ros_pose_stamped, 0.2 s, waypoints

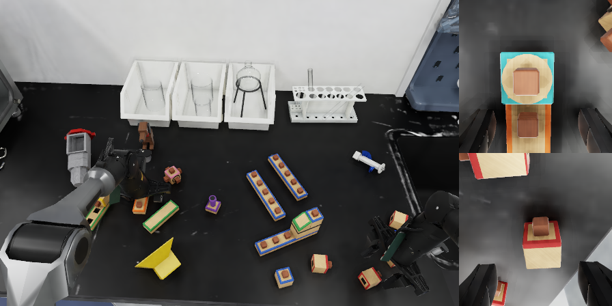R 289 -282 62, -9 27 -96, -92 -39 -3, 55. L 470 275 15, 24 0 -97, 1 -100 1, 60. Camera -1 24 766, 65 3 -76, 5 -100 0
right_pose: {position: {x: 0.2888, y: -0.2818, z: 0.0618}, orientation: {x: -0.827, y: 0.544, z: 0.110, w: 0.089}}
right_gripper: {position: 0.0552}
left_pose: {position: {x: 0.4702, y: 0.2750, z: 0.0150}, orientation: {x: 0.992, y: 0.007, z: 0.122, w: 0.003}}
left_gripper: {position: 0.0598}

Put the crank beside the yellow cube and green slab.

right_pose: {position: {x: 0.2886, y: -0.2813, z: 0.0621}, orientation: {x: -0.827, y: 0.542, z: 0.114, w: 0.093}}
right_gripper: {position: 0.0555}
left_pose: {position: {x: 0.4752, y: 0.2828, z: 0.0222}, orientation: {x: 0.990, y: 0.007, z: 0.140, w: -0.003}}
left_gripper: {position: 0.0603}
